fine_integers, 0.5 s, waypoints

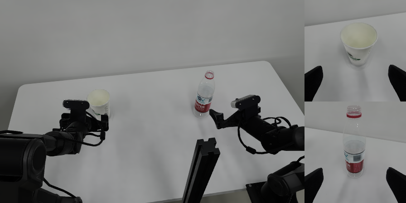R 267 -217 161, 88 28 -39, 31 -95 0, 100. L 315 245 129, 81 -15 -56, -19 -98 -1, 100. Camera -235 102 834, 64 -9 -77, -13 -99 0
26741,-21675,16068,-24509,-3843,-16295,9980,31517,24535,12947,26970,-2603,14255,9980

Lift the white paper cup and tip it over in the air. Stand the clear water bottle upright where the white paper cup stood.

27741,-20663,15976,-24178,-4031,-16559,9980,32883,23846,12633,26775,-2634,14404,9980
